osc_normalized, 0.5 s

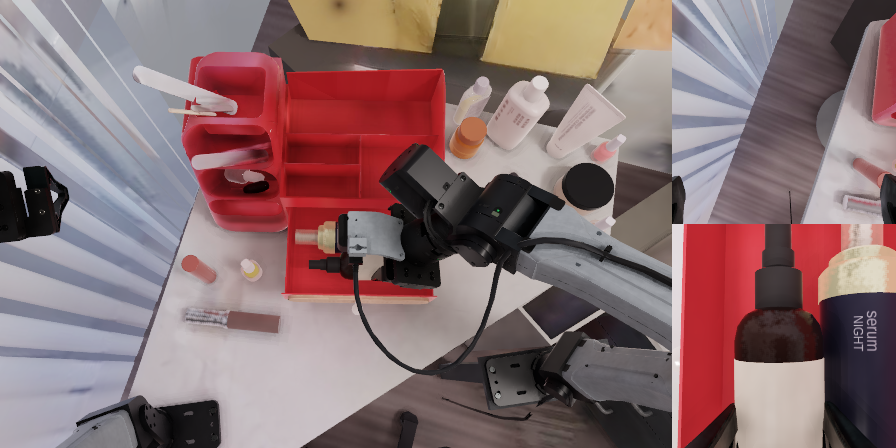R 186 -56 138, -1 46 -89, 99 -13 -7, 41. L 280 350 296, 46 -1 -89, -3 -100 0, 98. Camera 57 23 798, 28 -4 -96, -14 -99 0

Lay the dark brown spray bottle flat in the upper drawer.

[0.111, -0.026, -0.014, -0.044, -0.306, 0.007, 1.00, 0.000, 0.000, 0.000, 0.000, 0.000, 0.000, -1.00]
